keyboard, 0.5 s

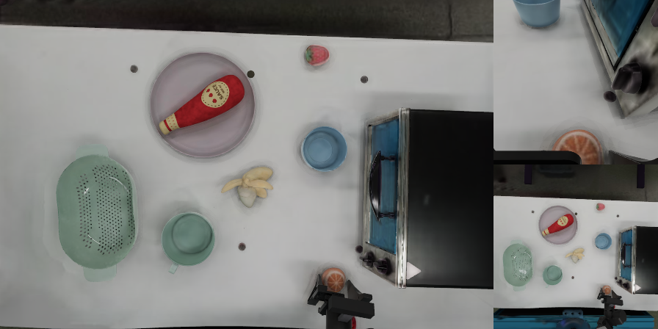R 242 1027 -278, 16 61 78, 98 -1 -19, 74. Camera 1046, 2 100 2, 100 -2 0

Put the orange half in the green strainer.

> d1 x2
